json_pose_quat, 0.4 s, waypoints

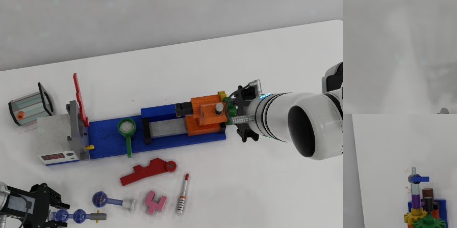R 395 -106 194, 49 3 -87, -87 5 -49, 26. L 296 236 64, -8 -51 -86, 99 -17 1, 26. Camera 110 55 785, 45 -7 -89, -15 -99 0
{"right": {"position": [0.395, -0.106, 0.194], "rotation": [0.192, -0.670, 0.698, -0.166], "gripper": 0.026}, "left": {"position": [0.296, 0.236, 0.064], "rotation": [0.175, 0.738, 0.620, -0.202], "gripper": 0.026}}

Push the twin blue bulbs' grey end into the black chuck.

{"right": {"position": [0.391, -0.121, 0.191], "rotation": [0.184, -0.686, 0.680, -0.182]}, "left": {"position": [0.391, 0.126, 0.090], "rotation": [0.280, 0.713, 0.634, -0.109], "gripper": 0.000}}
